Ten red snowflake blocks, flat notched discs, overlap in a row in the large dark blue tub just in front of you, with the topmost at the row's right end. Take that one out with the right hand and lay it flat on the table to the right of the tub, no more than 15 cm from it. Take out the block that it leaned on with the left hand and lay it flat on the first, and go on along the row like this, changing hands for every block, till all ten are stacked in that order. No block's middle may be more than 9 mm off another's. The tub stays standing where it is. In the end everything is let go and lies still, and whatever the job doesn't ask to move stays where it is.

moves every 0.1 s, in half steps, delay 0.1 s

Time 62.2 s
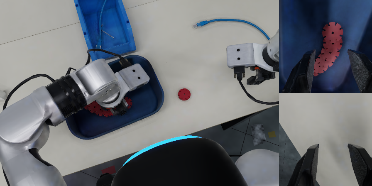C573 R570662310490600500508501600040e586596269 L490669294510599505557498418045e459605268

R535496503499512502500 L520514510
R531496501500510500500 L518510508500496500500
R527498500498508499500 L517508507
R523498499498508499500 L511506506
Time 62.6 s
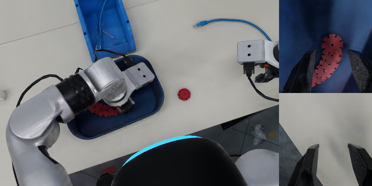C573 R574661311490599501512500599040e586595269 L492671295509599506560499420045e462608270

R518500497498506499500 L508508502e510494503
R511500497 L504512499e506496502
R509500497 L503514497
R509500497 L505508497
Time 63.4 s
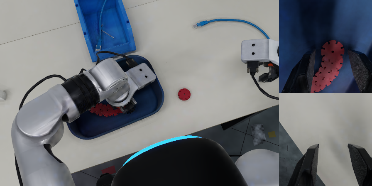C573 R576661311490599500514501599040e586595268 L493674296510599505560498420045e463608270

hold
hold
hold
hold
L502498501500500500480
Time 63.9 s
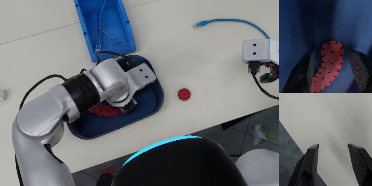C573 R577661311490599500515501599040e586595268 L493674296510599505560498420045e463608270

L502498501500500500480
L500500500500500500489
L499500502500500500496
L499500502500500500495
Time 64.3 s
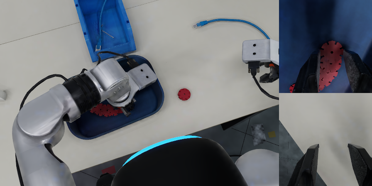C573 R576661311490599500515501599040e586595268 L494674296510599505560498420031e463608270

L497500501500500500495
L500500500500500500505
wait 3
L511462504503506497500
L523424505504510493500
L551408505503514490500
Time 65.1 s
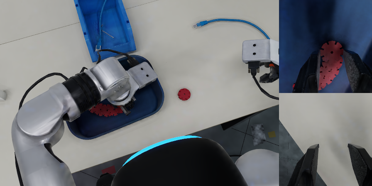C573 R576661311490599500515501599040e586595268 L495668297510599508557501418031e465605271

L570416503501516490500
L579438504500514492500
L579454508500512492500
L569470507499508491500
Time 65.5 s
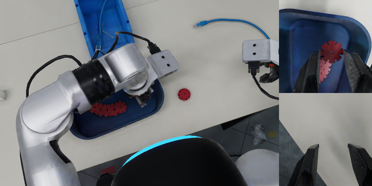C573 R576661311490599500515501599040e586595268 L508656298515598508548499412031e472597272

L567482513500508492500
L571494520504508493500
L570500518504508493500
L559520520504506493500
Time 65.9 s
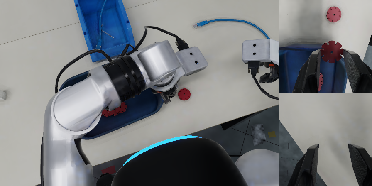C573 R576661311490599500515501599040e586595268 L523654299521598506541497409031e484597272

L550538522506506494500
L546546521506508495500
L526548517505506497500
L510546516505504497500
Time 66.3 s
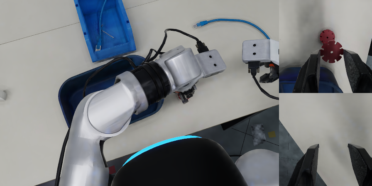C573 R576661311490599500515501599040e586595268 L531660300525597506536497407031e490601272

L500544513505504497500
L499536510
L500530508504504499500
L498526506
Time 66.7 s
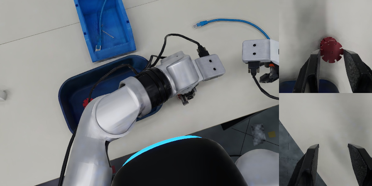C573 R576661311490599500515501599040e586595268 L532667301527596507534497406031e492605272

L498524506
L496518505
L496518505
L494520505
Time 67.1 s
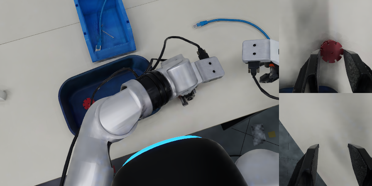C573 R576661311490599500515501599040e586595268 L533669302528596508534498406031e492607272

L495520503
L493514502
L493508502
L495506503
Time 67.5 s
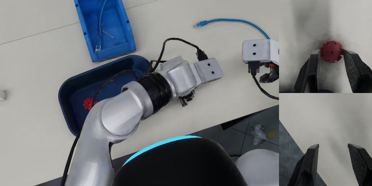C573 R576661311490599500515501599040e586595268 L533671301528596507534498406031e493608271

L495506503
L495506503
L495506503
L496504501
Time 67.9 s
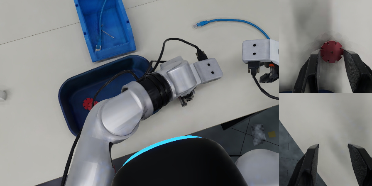C573 R576661311490599500515501599040e586595268 L532672302527596508534498406031e493609271

L497502501
hold
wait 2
L498502499500502500514
L500502500500502500511
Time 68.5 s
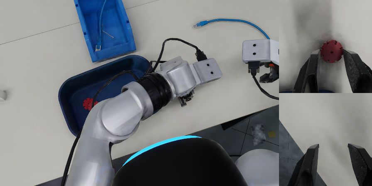C573 R576661311490599500515501599040e586595268 L532672302527596508534499406034e493609271

L500500500500502500506
hold
hold
hold
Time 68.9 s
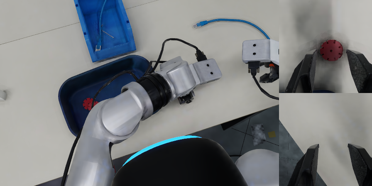C573 R576661311490599500515501599040e586595268 L532672302527596508533498406041e492607272

R500500500500500500505 L492470498
R500500500500500500505 L483442495499500502500
L480424490
R472490495500496500500 L469434478493500502500
R445478489499490502500 L456442474493500502500
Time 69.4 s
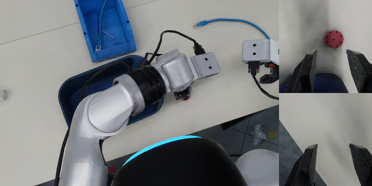C573 R574660310490599500514502599045e586595268 L526660301524597508533500406041e485600273

R426470487501486503500 L446448472
R421472486501486503500 L443458469496500501500
R421476486499486502500 L439466466497502501500
R416478486499486502500 L437470466497502503500
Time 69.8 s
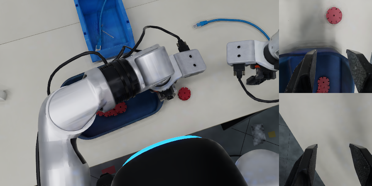C573 R563656308489599499507501600045e585595269 L515654298522597507534499406041e475595272

R414482486499486502500 L435476467
R415484484501486503500 L433480466497502501500
R417486484501486503500 L432484468497502501500
R417488484501486503500 L431490466
